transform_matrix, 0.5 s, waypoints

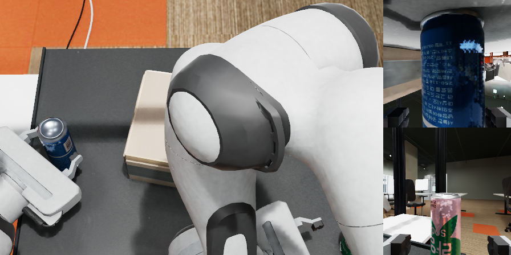R 247 -220 88, 32 -95 0, -95 -32 -1, 75. L 448 243 82, 76 -65 3, 65 76 2, 75. Camera -44 5 1000, 50 0 -87, -1 -100 0
right matrix: -0.004 -0.948 0.318 0.247 -0.006 -0.318 -0.948 -0.220 1.000 -0.006 -0.004 0.088; gripper: 0.075
left matrix: 0.035 0.646 0.763 0.448 0.002 0.763 -0.646 0.243 -0.999 0.024 0.026 0.082; gripper: 0.075

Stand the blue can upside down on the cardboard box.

left matrix: 0.001 0.627 0.779 0.454 -0.006 0.779 -0.627 0.245 -1.000 -0.004 0.005 0.077
